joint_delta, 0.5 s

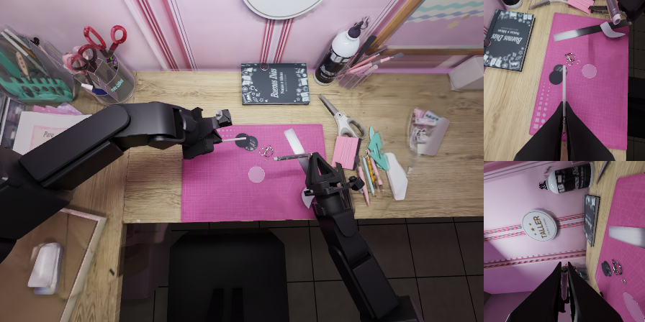R joints -2 36 21 -98 -133 7 -8, 470 -249 132, 97 23 2, -2 17 -99, 9. L joints 71 -21 -87 67 69 -33 -45, 517 -3 132, 8 -55 -83, -99 -16 1, 4. Camera 368 -53 613, 19 -2 -98, -1 -100 2

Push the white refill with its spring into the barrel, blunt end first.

R500500500500500500500491 L540475516697571641390496
